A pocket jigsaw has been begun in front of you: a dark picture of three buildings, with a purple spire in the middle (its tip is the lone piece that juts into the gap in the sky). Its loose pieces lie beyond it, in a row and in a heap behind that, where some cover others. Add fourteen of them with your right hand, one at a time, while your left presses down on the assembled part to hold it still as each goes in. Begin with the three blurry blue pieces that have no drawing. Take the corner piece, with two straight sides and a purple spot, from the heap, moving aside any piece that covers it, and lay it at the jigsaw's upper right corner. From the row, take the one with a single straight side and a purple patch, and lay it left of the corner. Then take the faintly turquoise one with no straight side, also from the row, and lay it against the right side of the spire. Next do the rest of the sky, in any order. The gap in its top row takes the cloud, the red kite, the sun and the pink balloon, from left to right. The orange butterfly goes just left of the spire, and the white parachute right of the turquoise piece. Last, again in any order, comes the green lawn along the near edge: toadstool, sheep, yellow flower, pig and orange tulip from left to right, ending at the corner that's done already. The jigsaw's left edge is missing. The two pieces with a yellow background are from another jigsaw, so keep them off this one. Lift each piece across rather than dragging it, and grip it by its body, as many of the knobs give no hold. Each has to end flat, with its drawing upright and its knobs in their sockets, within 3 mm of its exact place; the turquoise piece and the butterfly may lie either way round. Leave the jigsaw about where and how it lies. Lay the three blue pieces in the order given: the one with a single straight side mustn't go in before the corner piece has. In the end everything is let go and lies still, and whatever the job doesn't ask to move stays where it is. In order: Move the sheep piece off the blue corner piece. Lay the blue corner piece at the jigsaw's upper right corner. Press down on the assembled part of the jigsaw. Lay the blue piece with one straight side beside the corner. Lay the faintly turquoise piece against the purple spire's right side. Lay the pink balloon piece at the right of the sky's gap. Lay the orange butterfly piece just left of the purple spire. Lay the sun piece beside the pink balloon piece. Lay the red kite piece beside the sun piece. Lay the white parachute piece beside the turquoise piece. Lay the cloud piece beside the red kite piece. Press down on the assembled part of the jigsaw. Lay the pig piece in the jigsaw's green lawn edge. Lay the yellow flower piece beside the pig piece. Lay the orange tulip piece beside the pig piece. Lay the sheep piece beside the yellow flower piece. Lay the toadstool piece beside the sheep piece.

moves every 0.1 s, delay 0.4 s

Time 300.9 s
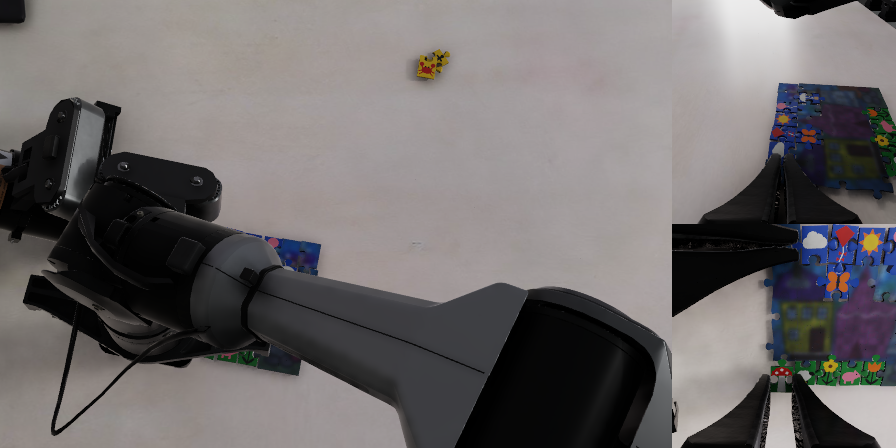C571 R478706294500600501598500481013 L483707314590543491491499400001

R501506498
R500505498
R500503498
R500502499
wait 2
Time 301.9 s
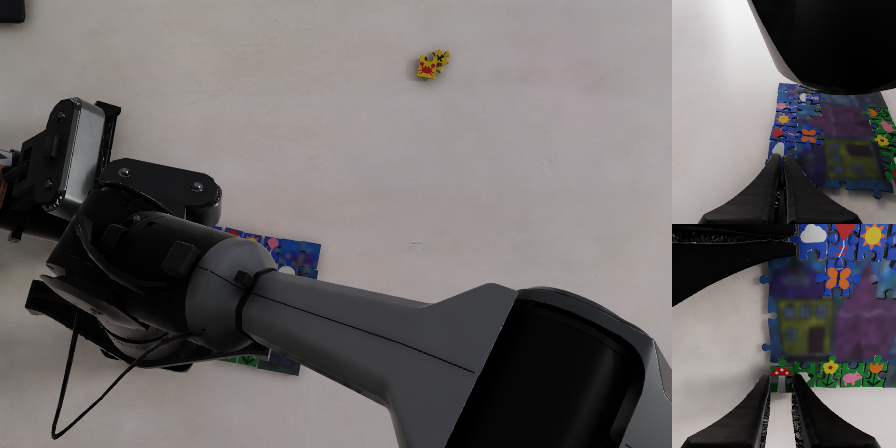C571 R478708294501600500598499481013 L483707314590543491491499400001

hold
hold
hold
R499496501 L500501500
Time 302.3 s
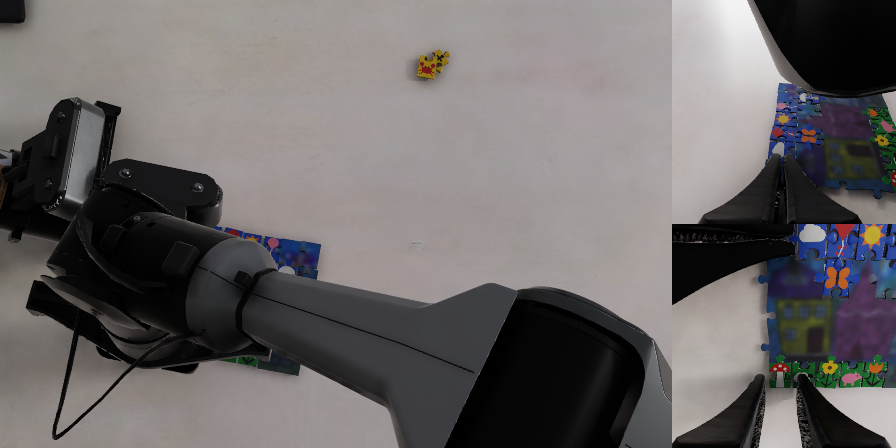C571 R479708293502600500598498481019 L483707314590543491491499400001

R499494501 L500501501
R500488501 L500493500
R499482501 L500485500
R506474502 L495478501500498501500
R513468503 L490472501500497501500
R521467505 L487470500500497500540
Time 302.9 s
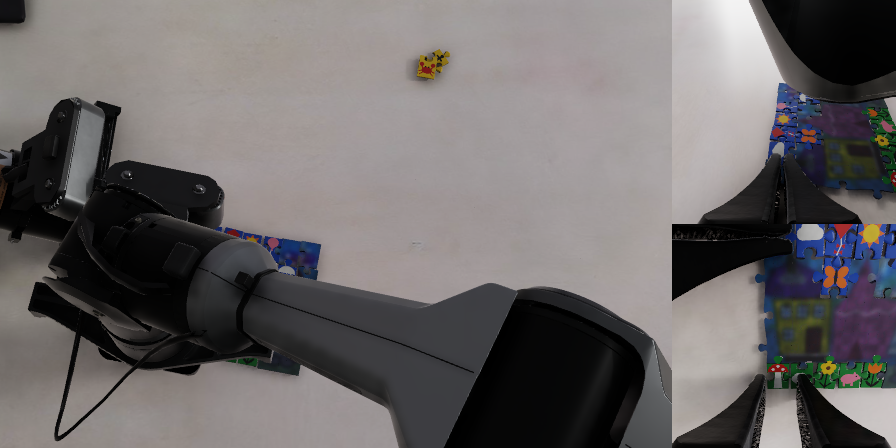C571 R479708293502600500598498481019 L483707314590543491491499400001

R529471505 L486471499500497499540
R531476504 L486475498500497498540
R528479503 L489477497500498498540
R523482502499498498500 L492479497501499498540
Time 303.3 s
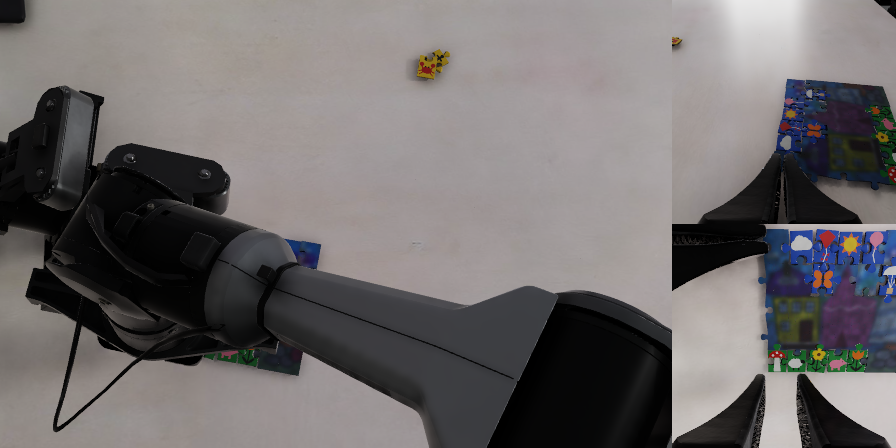C571 R480701294499600501598501480019 L480704316588548495495498400009

R515488500 L496482496500501498533
R514492500500498499540 L495485497500501498517
R514494500500499499540 L493487497500501497505
R514494501500499499540 L492488497500501497500
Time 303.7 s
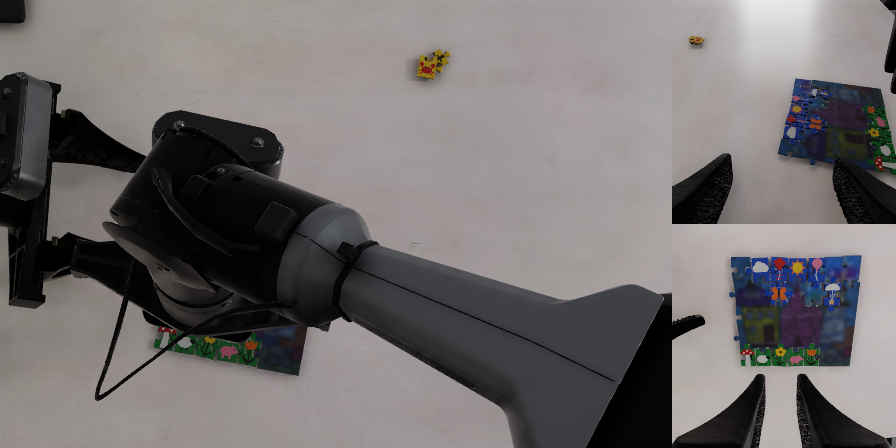C571 R488693296499600501598501480019 L474700317587550501502498400074

R511494502500499499540 L494488497501501497500
R507499502500499500533 L498487496501503497500
R505503501500499499516 L502486496501504497500
R503506501 L503486496501505497500
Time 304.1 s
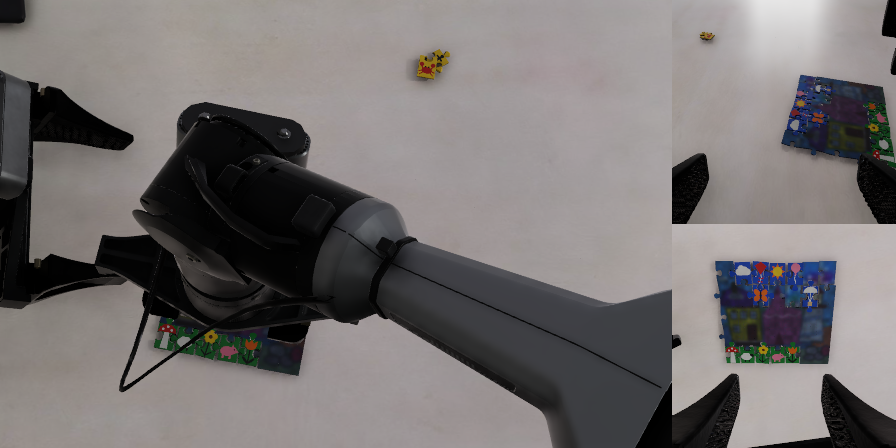C571 R492690296500600500598500481059 L471700317586550504506497400099

R502506501 L504486496501505497500
R501505502 L504487496500504497500
R501504501 L503491497500504497500
R501503501 L502494498499503499500
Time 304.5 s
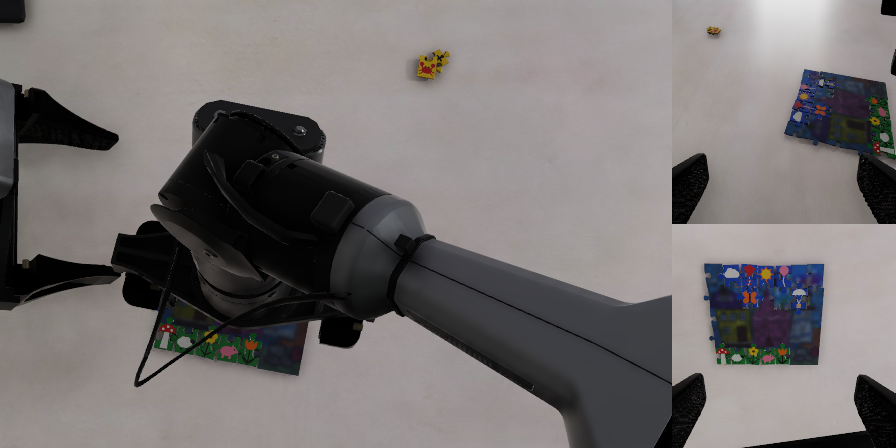C571 R495690296501600500598499481098 L469700317586550506508498400099

R502503501 L501497499
R501502501
R501502501
R501502501
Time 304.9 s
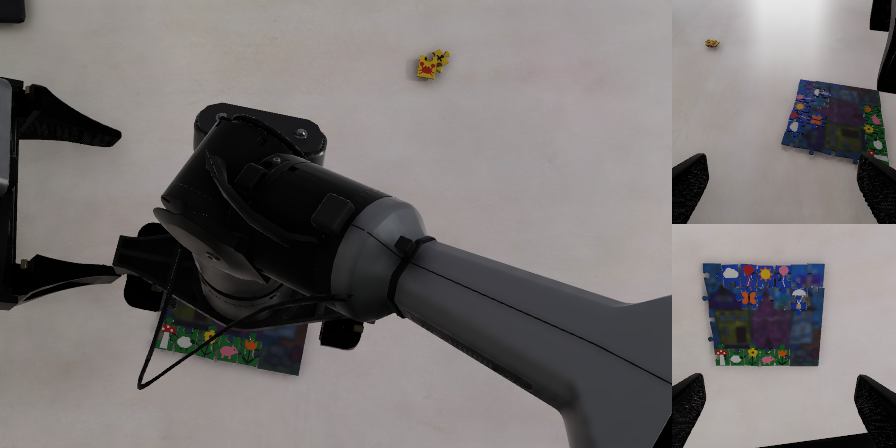C571 R495691296500600500598499481098 L470697317588548505506499400099

R501501501
hold
hold
hold
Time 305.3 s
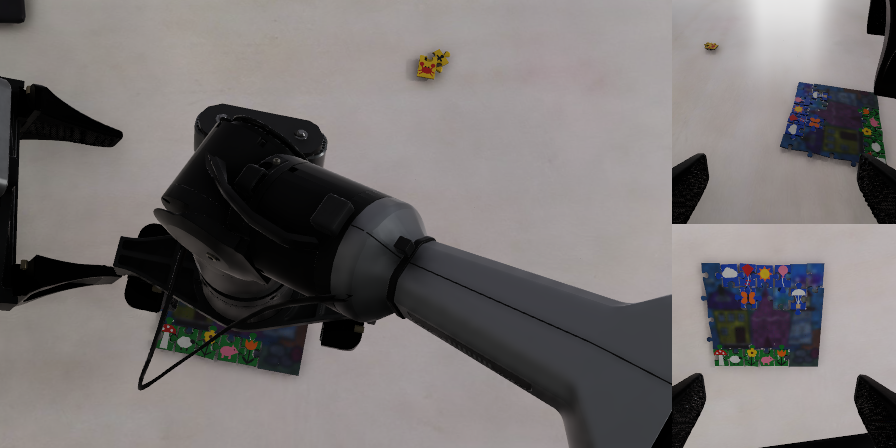C571 R495691296501600500598499481098 L470697316588547505506499400099

hold
hold
hold
hold
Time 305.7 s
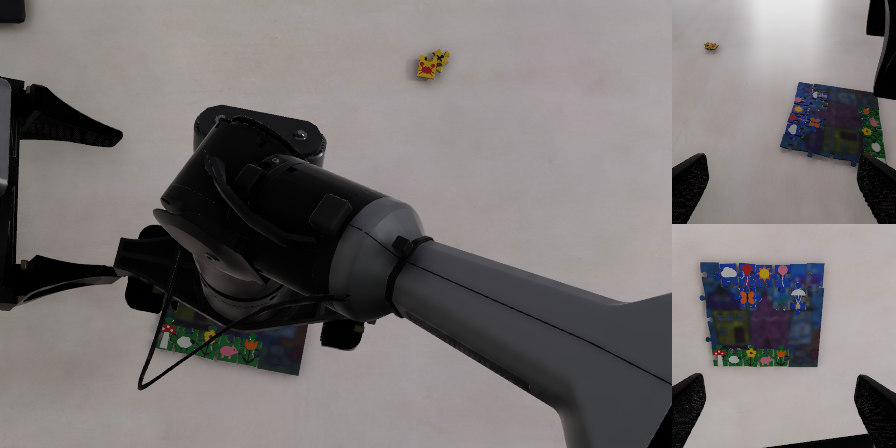C571 R495691296501600500598499482098 L470697316588547505506499400099

hold
hold
hold
hold
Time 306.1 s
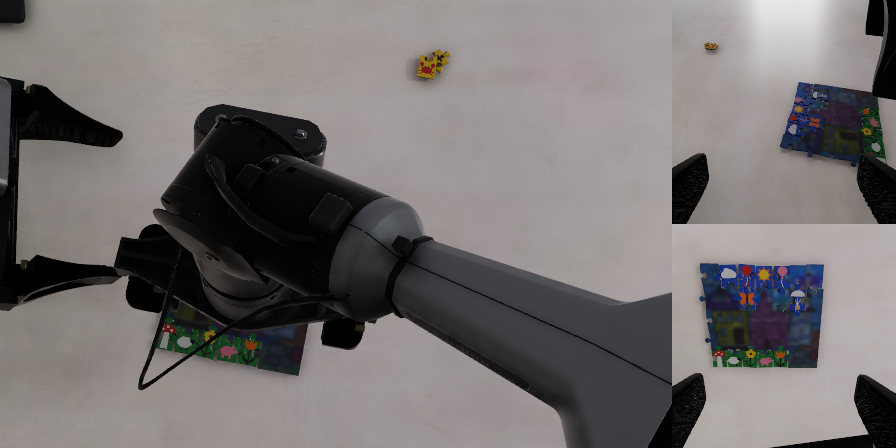C571 R495691296501600500598499482098 L470697316588547505506499400099

hold
hold
hold
hold
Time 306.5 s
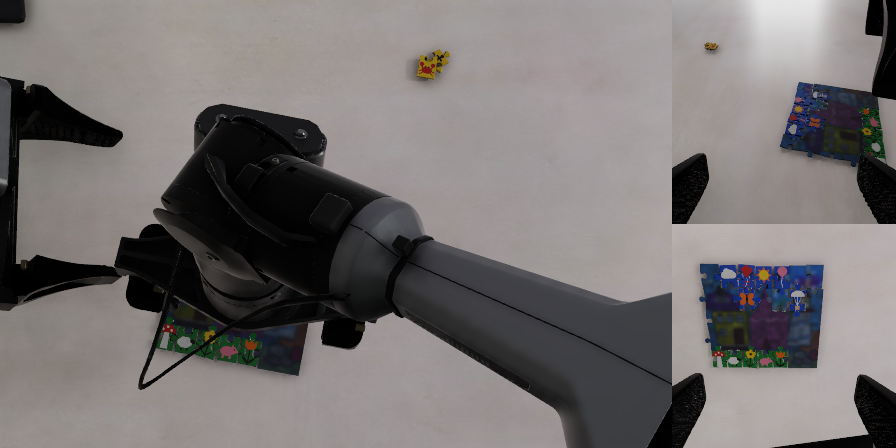C571 R495691296501600500598499482098 L470697316588547505506499400099

done
